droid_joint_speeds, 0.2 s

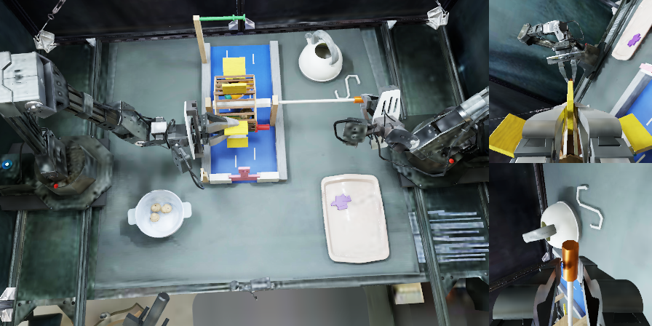R joints 26 -26 67 -59 74 51, 108 -288 125, 79 25 -55, -58 2 -82, 16. L joints 11 10 59 11 -71 62, 48 37 156, -1 -100 0, -42 0 -91, 6. Camera -316 27 970, 32 -1 -95, -6 -100 -1

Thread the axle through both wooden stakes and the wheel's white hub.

[-0.15, 0.16, -0.11, -0.09, -0.12, -0.02, 0.80, 0.00, 0.00, 0.00, 0.00, 0.00, 0.00, 1.00]
